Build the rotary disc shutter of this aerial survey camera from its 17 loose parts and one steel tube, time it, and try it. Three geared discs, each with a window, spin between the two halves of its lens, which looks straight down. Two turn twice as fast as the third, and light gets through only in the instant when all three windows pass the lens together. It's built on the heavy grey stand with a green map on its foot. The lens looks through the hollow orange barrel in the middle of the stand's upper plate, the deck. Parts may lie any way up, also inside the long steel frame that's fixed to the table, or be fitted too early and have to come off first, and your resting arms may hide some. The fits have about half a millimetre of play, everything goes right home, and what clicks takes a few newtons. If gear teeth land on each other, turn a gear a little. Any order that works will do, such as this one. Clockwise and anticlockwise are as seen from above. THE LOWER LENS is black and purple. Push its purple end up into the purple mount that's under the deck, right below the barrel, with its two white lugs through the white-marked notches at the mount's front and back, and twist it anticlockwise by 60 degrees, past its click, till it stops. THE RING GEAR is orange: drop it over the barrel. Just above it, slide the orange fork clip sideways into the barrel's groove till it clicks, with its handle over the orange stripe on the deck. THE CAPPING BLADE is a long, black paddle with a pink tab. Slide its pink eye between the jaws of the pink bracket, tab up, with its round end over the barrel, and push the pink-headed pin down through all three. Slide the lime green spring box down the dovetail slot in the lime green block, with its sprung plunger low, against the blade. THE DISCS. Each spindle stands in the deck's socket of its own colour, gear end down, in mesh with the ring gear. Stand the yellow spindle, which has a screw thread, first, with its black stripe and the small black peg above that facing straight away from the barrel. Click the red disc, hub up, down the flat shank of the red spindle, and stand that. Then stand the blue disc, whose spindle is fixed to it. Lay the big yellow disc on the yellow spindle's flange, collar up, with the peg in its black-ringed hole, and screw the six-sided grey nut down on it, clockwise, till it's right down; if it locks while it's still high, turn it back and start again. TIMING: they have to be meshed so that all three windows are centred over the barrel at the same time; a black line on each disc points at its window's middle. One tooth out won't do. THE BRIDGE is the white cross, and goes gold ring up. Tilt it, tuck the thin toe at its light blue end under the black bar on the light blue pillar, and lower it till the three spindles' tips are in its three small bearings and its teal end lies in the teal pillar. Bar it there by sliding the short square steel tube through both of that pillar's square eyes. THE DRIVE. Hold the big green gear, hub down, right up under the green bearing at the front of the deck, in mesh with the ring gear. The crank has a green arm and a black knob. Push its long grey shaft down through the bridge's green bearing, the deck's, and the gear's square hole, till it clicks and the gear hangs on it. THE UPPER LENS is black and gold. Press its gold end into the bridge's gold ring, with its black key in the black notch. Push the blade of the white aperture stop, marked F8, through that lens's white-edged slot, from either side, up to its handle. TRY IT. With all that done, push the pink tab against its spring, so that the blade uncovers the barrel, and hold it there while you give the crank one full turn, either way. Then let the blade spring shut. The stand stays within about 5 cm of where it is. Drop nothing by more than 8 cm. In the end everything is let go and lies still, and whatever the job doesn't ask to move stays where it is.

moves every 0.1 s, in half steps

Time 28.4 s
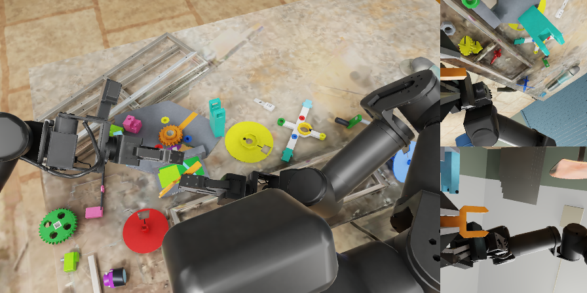C559 R477656321404474508524405481013e594618338 L476648332587548511547424455041e392629262

R504502509517500511490
R504496509524498519490e493522501
R504502509517498511490e498518499
R504500509517498511490
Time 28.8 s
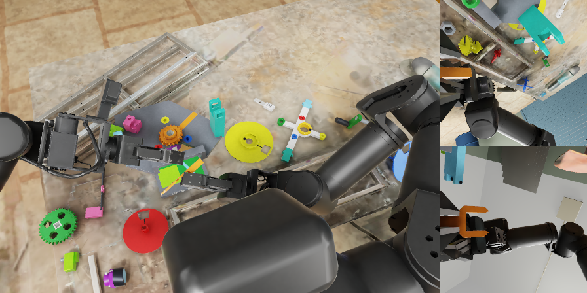C559 R478656322407464503533411469013e592621338 L476648332587547511547424455041e392628262

R504494509526496520490
R503500511529498522490 Le496488495
R504504509529498522490 Le496486495
R502504505516498513490
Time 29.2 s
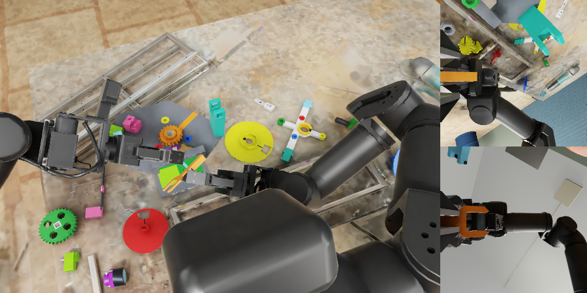C559 R480655324413452492546424454013e588625339 L476648332587547511547424455041e391627262

R498502504
hold
hold
hold
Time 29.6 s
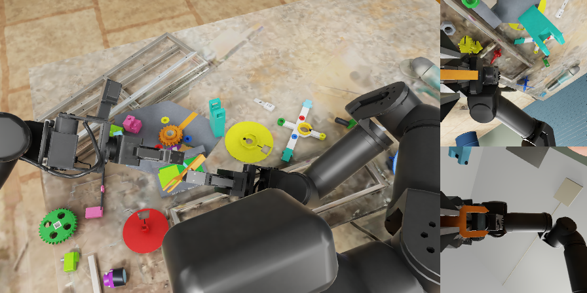C559 R479656324413451492547425454013e588626339 L476648332587547511547424455041e391627262

hold
hold
hold
L514508503500500500488
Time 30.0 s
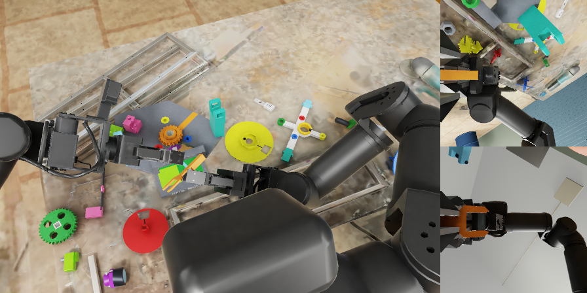C559 R479655324413451492547425453013e588626339 L477649332587547511547424455039e391627262

L529516506497500501488
L522514500497502501492
L518510500
L519512503
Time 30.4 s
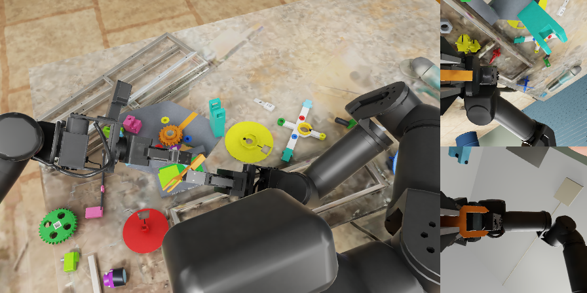C559 R479655324413451492547425454013e588626339 L481651333587548510547424456029e392628264

L515510501
L513510500
L515508501
L516510499
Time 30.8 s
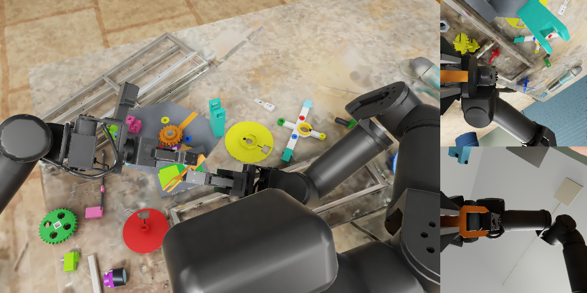C559 R479655324413451492547425454013e588626339 L484652333587548510547424456029e393629265

L516510499
L515510501
L515508501
L511508501
